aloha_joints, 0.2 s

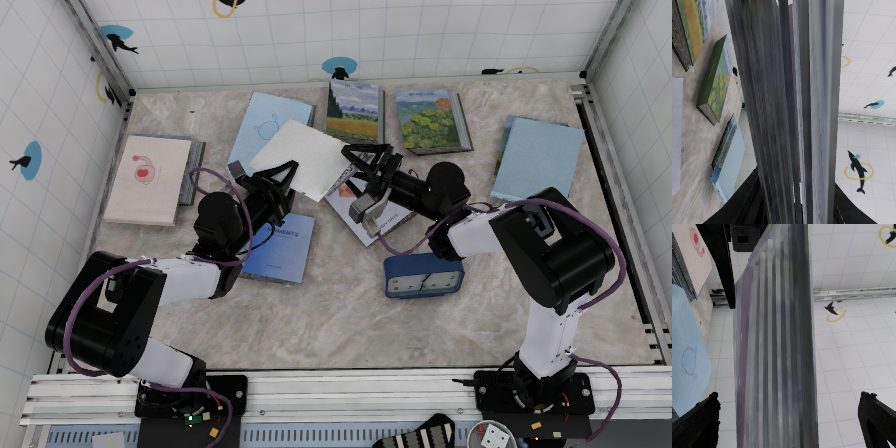R joints 32 106 43 72 -33 -84, 360 11 208, 44 89 12, -3 -12 99, 73. L joints -22 86 24 60 15 -97, 361 112 189, 80 -60 -2, 9 8 99, 25. Camera -172 -7 943, 49 5 -87, 0 -100 -5
[-0.390, 1.502, 0.426, 1.051, 0.269, -1.690, 0.27, 0.559, 1.855, 0.746, 1.250, -0.579, -1.459, 0.80]

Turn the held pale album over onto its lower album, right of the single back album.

[-0.390, 1.502, 0.426, 1.051, 0.269, -1.690, 0.00, 0.562, 1.878, 0.739, 1.330, -0.576, -1.461, 0.56]
